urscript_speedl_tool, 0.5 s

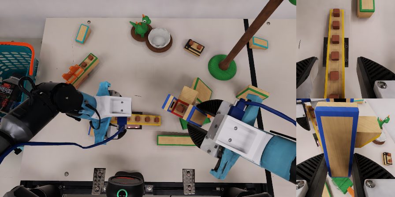R 108 446 85, -58 66 48, 43 -26 87, 31. L -80 613 115, 44 90 -1, -2 0 -100, 57. Camera 690, 0 96 28, 100 0 0

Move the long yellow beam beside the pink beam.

speedl(in_tool([-0.002, 0.001, 0.000, 0.00, 0.00, 0.01]), a=5) # right
rq_move(255) # right
speedl(in_tool([0.000, 0.002, 0.017, 0.00, 0.00, 0.00]), a=5) # left
rq_move(99) # left
